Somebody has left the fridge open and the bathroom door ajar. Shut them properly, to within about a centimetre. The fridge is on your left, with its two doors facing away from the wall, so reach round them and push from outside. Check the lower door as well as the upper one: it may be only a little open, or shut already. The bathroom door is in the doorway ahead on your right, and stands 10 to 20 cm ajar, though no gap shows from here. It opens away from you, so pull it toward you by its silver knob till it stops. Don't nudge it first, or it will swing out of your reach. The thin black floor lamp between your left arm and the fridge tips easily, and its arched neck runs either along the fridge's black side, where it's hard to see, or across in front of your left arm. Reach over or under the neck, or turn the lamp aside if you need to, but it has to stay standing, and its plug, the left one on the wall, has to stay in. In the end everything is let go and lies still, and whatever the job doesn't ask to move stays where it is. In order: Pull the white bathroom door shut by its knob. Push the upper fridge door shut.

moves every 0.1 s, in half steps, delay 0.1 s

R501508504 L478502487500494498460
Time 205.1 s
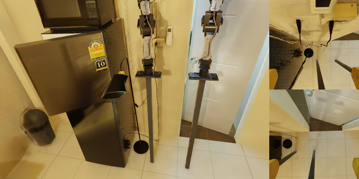C534 R645593590510588546597502476094 L522593618512588546596501474094

R503514508 L453502474502490498460
R502522512 L433504457504484499460
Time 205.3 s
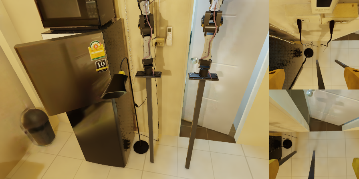C534 R645593590510588546597502476094 L520593617511588546597500476065

R502522512502500500500 L432502447506486497460
R504520513 L441502446506488497460
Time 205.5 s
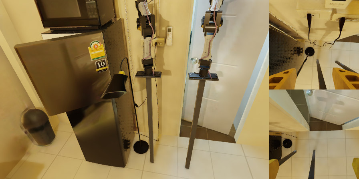C534 R645595591510588546597502476094 L513594614507588547599501484036

R504518515 L445506444507490495474
R504518517506500499500 L449512445505490495491
